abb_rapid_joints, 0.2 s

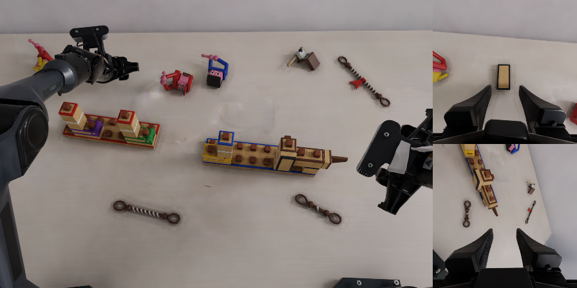R joints -2 53 -38 -3 46 -58, 237 -284 197, 57 4 -82, 75 -43 50, 47. L joints -7 135 -92 18 18 -26, 569 267 37, 61 5 -79, 8 -100 -1, 56. Camera -4 8 698, 47 -1 -88, -2 -100 0
T_ROB_R: MoveAbsJ [-1.8,52.8,-38.0,-2.5,45.7,-58.0], vmax, fine, tool0;
T_ROB_R: g_MoveTo 46.8;
T_ROB_L: MoveAbsJ [-7.3,134.6,-92.0,18.0,18.1,-26.0], vmax, fine, tool0;
T_ROB_L: g_MoveTo 56.4;

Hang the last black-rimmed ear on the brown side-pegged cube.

T_ROB_L: MoveAbsJ [-6.6,134.3,-92.6,18.1,16.5,-25.9], vmax, fine, tool0;
T_ROB_L: g_MoveTo 57.6;
